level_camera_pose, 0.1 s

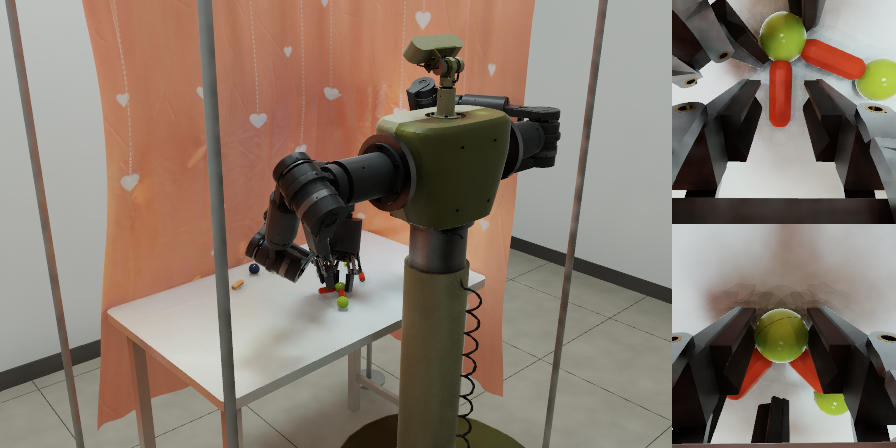R 17 836 1768, -6 98 -17, 86 -4 -50, 33. L -26 810 1744, 20 98 9, 42 0 -91, 29. Camera 863, 0 34 94, 100 0 0
R504709692494598483586496450033 L493703686520598509542500409029

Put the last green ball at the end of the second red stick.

R505710691494598482587496451025 L485697693517598515560502420031
